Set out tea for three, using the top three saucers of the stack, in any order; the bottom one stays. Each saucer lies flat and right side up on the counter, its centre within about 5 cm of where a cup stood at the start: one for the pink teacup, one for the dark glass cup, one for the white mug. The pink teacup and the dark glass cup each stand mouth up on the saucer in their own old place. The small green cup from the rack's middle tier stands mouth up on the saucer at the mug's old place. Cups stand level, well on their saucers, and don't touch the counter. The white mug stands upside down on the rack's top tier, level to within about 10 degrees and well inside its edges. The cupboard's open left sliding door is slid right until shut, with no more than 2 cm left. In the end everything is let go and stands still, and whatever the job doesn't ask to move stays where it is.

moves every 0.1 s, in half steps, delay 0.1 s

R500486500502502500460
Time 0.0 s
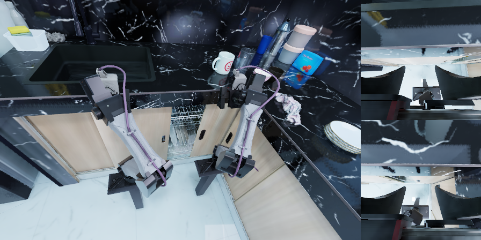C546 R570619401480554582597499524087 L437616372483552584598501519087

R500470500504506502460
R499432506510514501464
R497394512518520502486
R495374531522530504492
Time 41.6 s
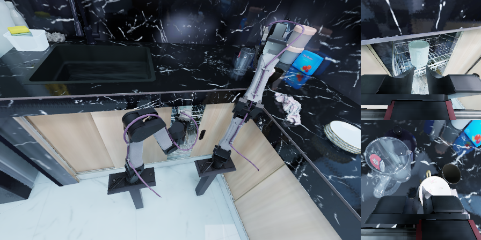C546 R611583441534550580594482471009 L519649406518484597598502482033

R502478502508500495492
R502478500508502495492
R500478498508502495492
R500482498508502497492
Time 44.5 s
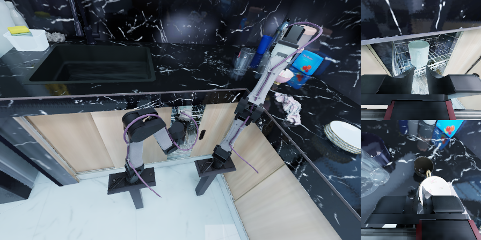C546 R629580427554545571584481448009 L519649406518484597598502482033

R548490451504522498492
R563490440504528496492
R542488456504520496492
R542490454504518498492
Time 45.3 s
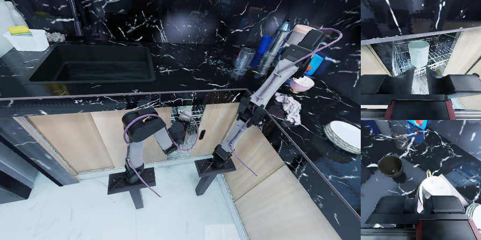C546 R647579412571544555568481429009 L519649406518484597598502482033

R559502462502520498492
R576506449500526498492
R557506465500520500492
R553506465502520498492
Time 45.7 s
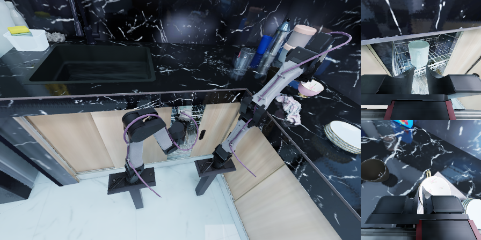C546 R655580405577544547559481421009 L519649406518484597598502482033

R556504459502524498492
R565508444502530498492
R546508458500522500492
R547512464500520500492
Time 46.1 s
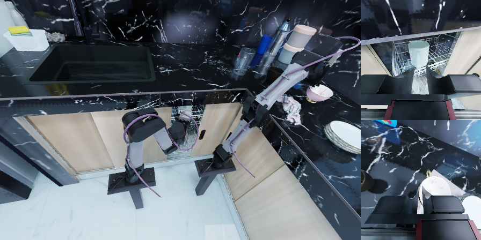C546 R664581399582543537548481415009 L519649406518484597598502482033

R547518465500520502492
R551518463500520502492
R538520474498516502492
R529528485498510504492
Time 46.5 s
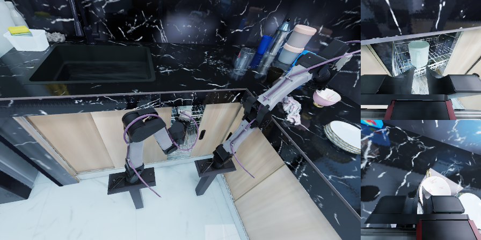C546 R669582394586542530541481411009 L519649406518484597598502482033

R519530490499508506492
R511528485499506506492
R503512486500506502492
R497508486
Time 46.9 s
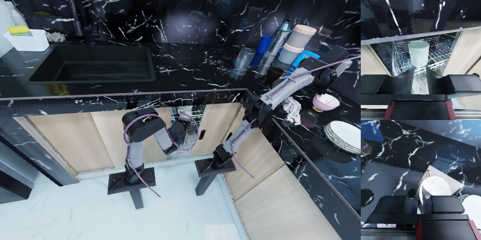C546 R674589393584547525538481409009 L519649406518484597598502482033

R489498487502502498492
R485498487
R489500489500502500492
R493502491
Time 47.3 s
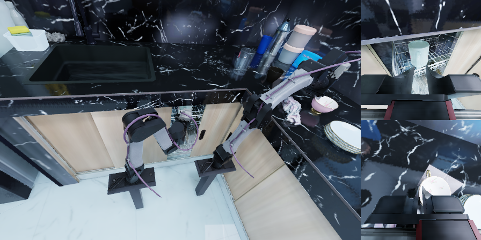C546 R674591393585547525537481409009 L519649406518484597598502482033

R493506491
R493506491
R493506491
R495506492
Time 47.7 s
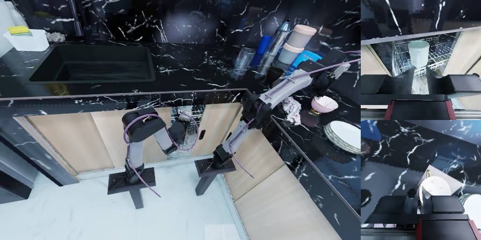C546 R674591392585547525537481409009 L519649406518484597598502482033

R495506492
R495506492500502502522
R495506492500502502522
R497504494500502502518
R498498496
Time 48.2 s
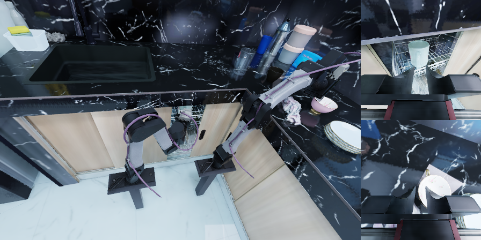C546 R674592392585548524537481409029 L519649406518484597598502482033

R498496496
R498496498
R498496498
hold
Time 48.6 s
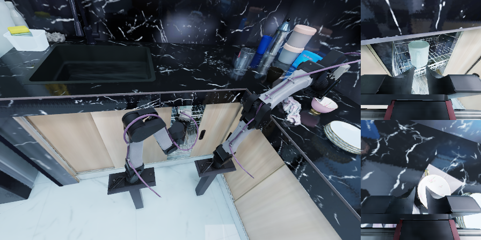C546 R674592391585547524536481409030 L519649406518484597598502482033

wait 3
R496484500
R494472499502498496500
R494448505505498489500
R495450511505496489500
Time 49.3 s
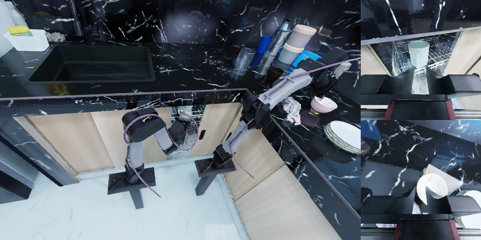C546 R671588390585546524536482409030 L519649406518484597598502482033

R479462532507488489540
R463482552507480493540
R468500547504482498540
R452494551508478497518
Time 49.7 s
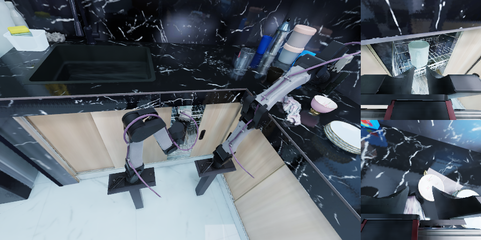C546 R667582392587541528538482409073 L519649406518484597598502482033

R445492557512474495510
R430496571514468497500
R449498555510474499500
R449498557510474499500
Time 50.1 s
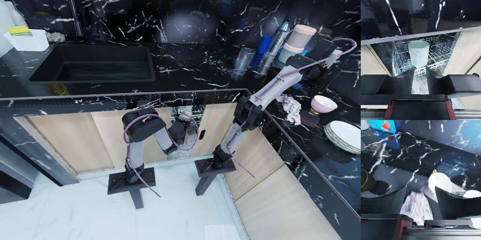C546 R658580398585536539546485413086 L519649406518484597598502482033

R446502563510472499500
R433506575512466499500
R451502557510474499500
R447498555510474501500
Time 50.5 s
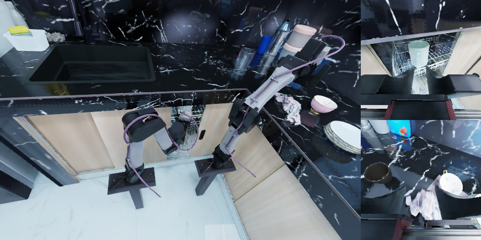C546 R650579405581531550556488418086 L519649406518484597598502482033

R441500562510472501500
R432504573512466501500
R449504555508474501500
R454502548508476503500
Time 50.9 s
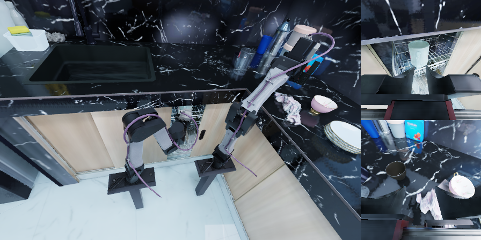C546 R641578412574527561565492424086 L519649406518484597598502482033

R456504550506478503500
R457506552506476503500
R462506548506478501500
R468504541506482501500
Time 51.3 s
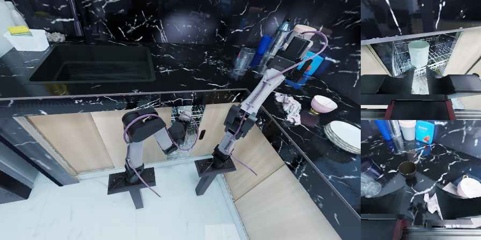C546 R635577416569525568571495429086 L519649406518484597598502482033

R471506535504484502500
R475506532502486502500
R479506532502486502500
R479506532502486502500
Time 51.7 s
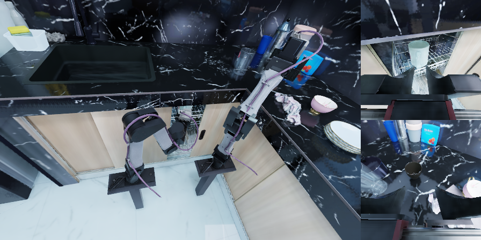C546 R631577420566522572574496433086 L519649406518484597598502482033

R479506530502486502500
R479506530502486502500
R482506528502488502500
R488508525500490502500
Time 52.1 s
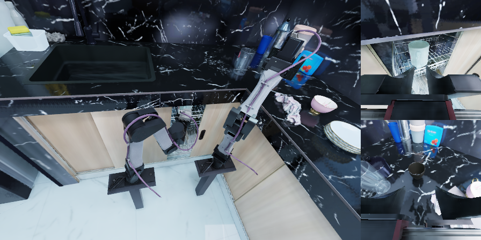C546 R628576421564521574576497436086 L519649406518484597598502482033

R490508523500490502500
R492508521500492502500
R492508521500492502500
R492508521500492502500
R496508516498492502500
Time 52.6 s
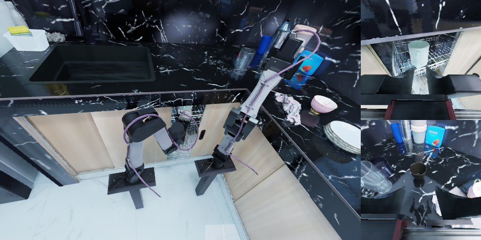C546 R628576422562520576577498437086 L519649406518484597598502482033

R497508512
R501506510
R503506508
R505506506
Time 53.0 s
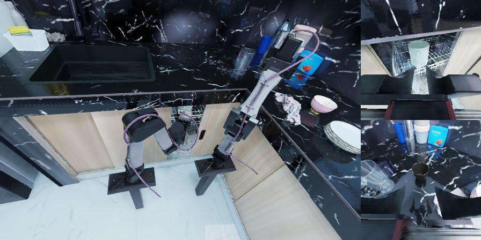C546 R627577424560521577579499439086 L519649406518484597598502482033

R502502504
hold
hold
R500496498
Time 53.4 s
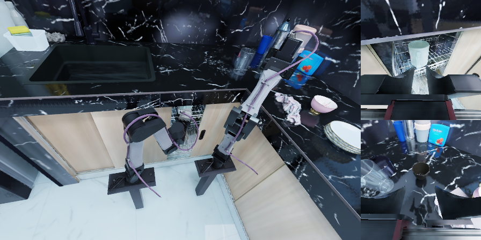C546 R627578425559522577579499439086 L519649406518484597598502482033

R500496496
R500496496
R500496498
R500496498
R500496496
R500496498
R507502505
R511510513
R525530532502502498500
R539552549
R534566541494502505500
R538568545494502505500
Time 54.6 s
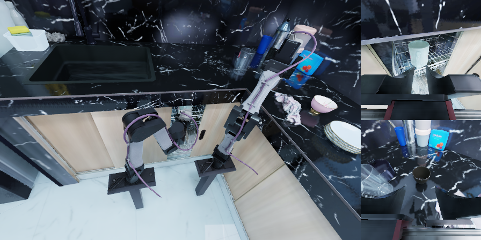C546 R630579429560517578580499440086 L519649406518484597598502482033

R541562550
R534554541
R536558543492502505500
R539550549494502505500
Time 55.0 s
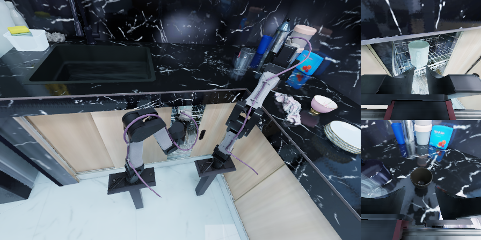C546 R636585436560517578580499440086 L519649406518484597598502482033

R541544552
R541540550
R532522537
R522502524
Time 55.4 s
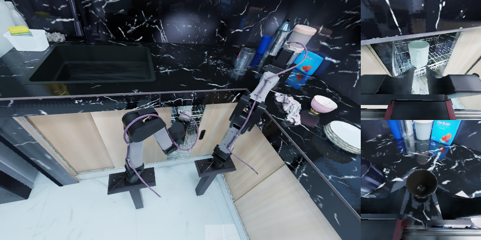C546 R642593445559522578580499440086 L519649406518484597598502482033

R511486511506502495500
R507482505506502495500
R506486501
R504488502
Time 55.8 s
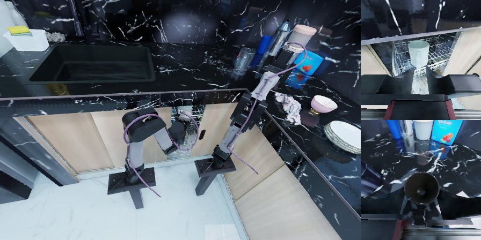C546 R643594446559522578580499440086 L519649406518484597598502482033

R504490502504502498494
R506492501504502498494
R504494502502502498488
R504498500502502500488
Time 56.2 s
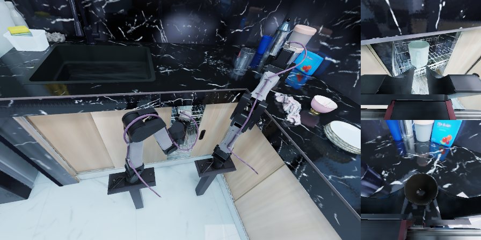C546 R643593447559520578580499440080 L519649406518484597598502482033

R502498500500500500488
R502500500500500500488
R502498500500500500494
R502500500500500500494
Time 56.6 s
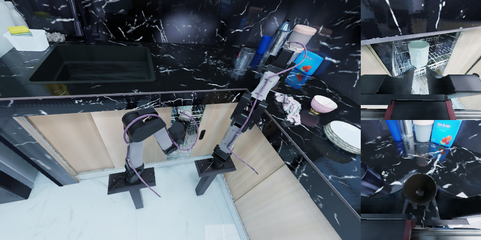C546 R644593447559520578580499440077 L519649406518484597598502482033

R500488498500500500494
R497478494500500500504
R493454489
R488432483
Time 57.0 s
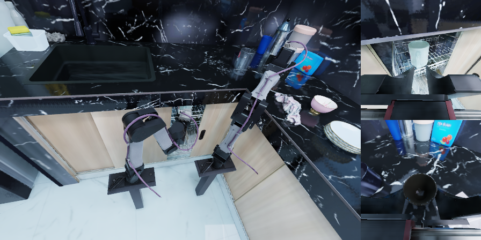C546 R644592447559522578580499440077 L519649406518484597598502482033

R489428485506500495500
R491438487506500495500
R495468490
R498488496
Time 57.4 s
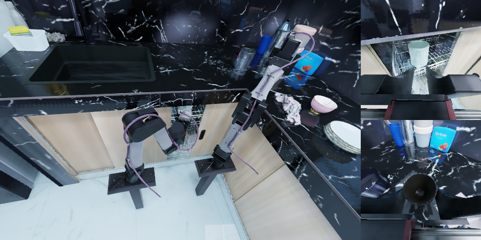C546 R642582445559520578580499440077 L519649406518484597598502482033

hold
hold
R497496494
R497492494
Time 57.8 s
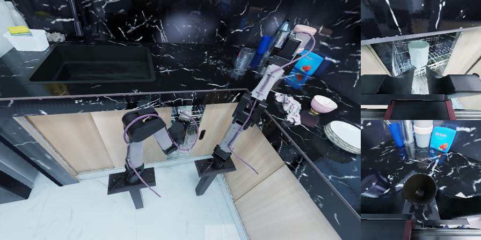C546 R642582445559520578580499440077 L519649406518484597598502482033

R497492494
R497492494
R498496496
R498496496
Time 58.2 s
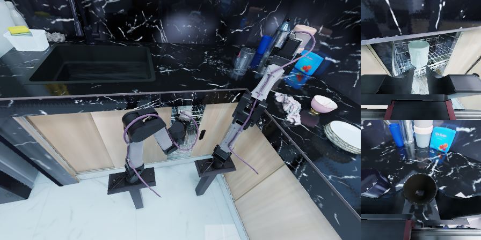C546 R642582445559520578580499440077 L519649406518484597598502482033

R498496496
R498496496
R498496498
R505498486500504500500
R512500475500506500500
R526504451500514500500
R538508428500520500500
R536512432500518500500
R538516432500520500500
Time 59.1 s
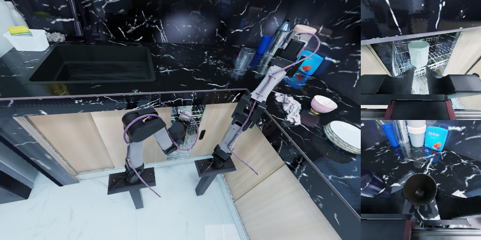C546 R646581438564520574576499435077 L519649406518484597598502482033

R542522432500520500500
R546528429498522502500
R542528436498520502500
R535526447498516502500
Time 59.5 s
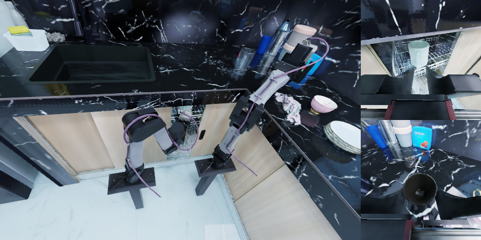C546 R652582428571519567569499428077 L519649406518484597598502482033

R528526455498512502500
R519532470498508502500
R510536483
R505538489
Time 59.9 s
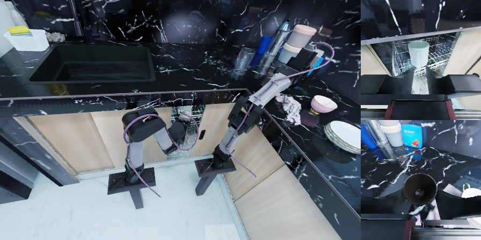C546 R657585421577519561563499422077 L519649406518484597598502482033

R503538492
R503534494
R502532496
R502530496
